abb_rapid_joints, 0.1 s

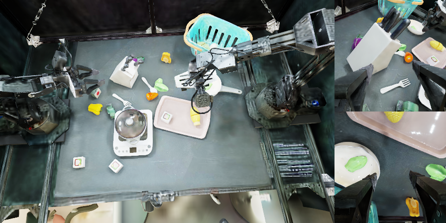R joints -9 1 29 -9 57 -100, 84 -141 79, 14 2 -99, -12 99 0, 51. L joints 26 -44 81 6 -18 -23, 115 216 144, 36 -87 -34, -83 -47 31, 62. Camera -300 -20 808, 36 -2 -93, -7 -100 -1
T_ROB_R: MoveAbsJ [-8.8,0.9,28.9,-8.8,57.1,-100.0], vmax, fine, tool0;
T_ROB_R: g_MoveTo 51.0;
T_ROB_L: MoveAbsJ [25.5,-44.4,80.7,6.4,-18.3,-23.4], vmax, fine, tool0;
T_ROB_L: g_MoveTo 62.4;

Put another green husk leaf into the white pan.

T_ROB_R: MoveAbsJ [-9.2,6.1,23.2,-8.9,53.0,-121.6], vmax, fine, tool0;
T_ROB_R: g_MoveTo 51.7;
